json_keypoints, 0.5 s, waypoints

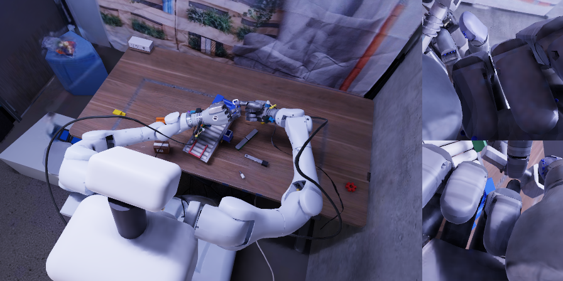R 603 -81 226, -20 97 -13, -51 1 86, 26, tips -49 -146 239, -46 -179 238, -19 -136 143, 4 -133 146, 21 -137 140. L 586 -88 213, 94 -29 -16, -7 -64 77, 14, tips -77 154 214, -77 177 215, -35 142 113, -14 142 110, 7 145 107. Camera -170 -242 1221, 48 18 -86, 34 -94 0
{"right": {"points": [626.7, -198.1, 241.4, 614.6, -81.7, 206.2, 591.4, -81.2, 245.7], "thumb": [-49.3, -146.2, 238.6], "index": [-45.5, -179.0, 238.4], "middle": [-18.9, -135.5, 143.5], "ring": [4.3, -132.6, 146.3], "little": [21.1, -136.9, 139.7]}, "left": {"points": [473.2, -52.8, 232.3, 585.3, -98.4, 226.0, 587.6, -76.8, 200.1], "thumb": [-77.0, 154.1, 213.6], "index": [-76.9, 177.2, 214.7], "middle": [-35.1, 141.8, 113.4], "ring": [-13.9, 141.7, 109.6], "little": [7.1, 145.0, 107.1]}}

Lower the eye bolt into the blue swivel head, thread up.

{"right": {"points": [632.3, -225.0, 244.4, 621.0, -108.7, 208.2, 596.9, -108.0, 249.3], "thumb": [-48.9, -146.8, 238.4], "index": [-45.4, -178.6, 238.3], "middle": [-18.9, -135.4, 143.7]}, "left": {"points": [473.2, -52.5, 232.1, 585.8, -93.7, 220.5, 587.1, -80.9, 205.2], "thumb": [-77.0, 154.0, 213.6], "index": [-77.0, 177.4, 214.8], "middle": [-35.1, 141.7, 113.6]}}
